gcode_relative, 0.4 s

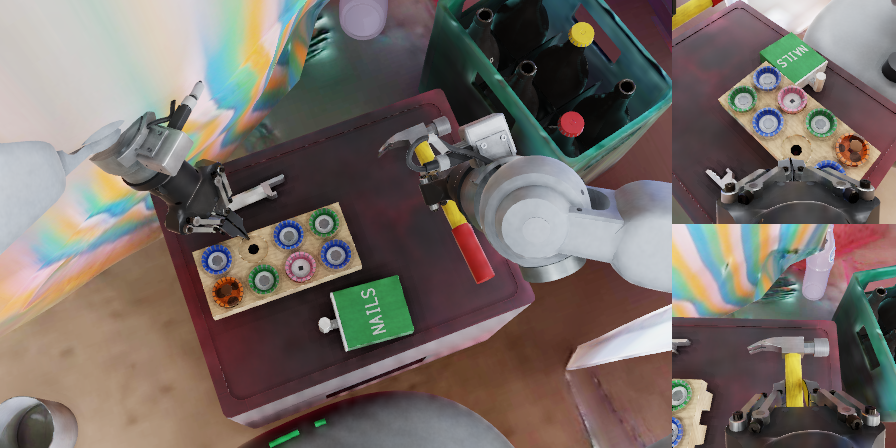R 415 -255 430, 49 2 -87, 6 -100 1, 18. L 423 -15 397, -37 -35 -86, -70 72 1, 0. Camera 136 -25 1389, 25 -10 -96, -36 -93 0

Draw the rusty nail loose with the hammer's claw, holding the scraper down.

T1 G91 G1 X3.8 Y0.2 Z3.7 A-1.6 B-2.3 C2.3 S0.0
T2 G91 G1 X-0.5 Y-0.5 Z-0.4 A-0.1 B0.2 C0.1 S0.0
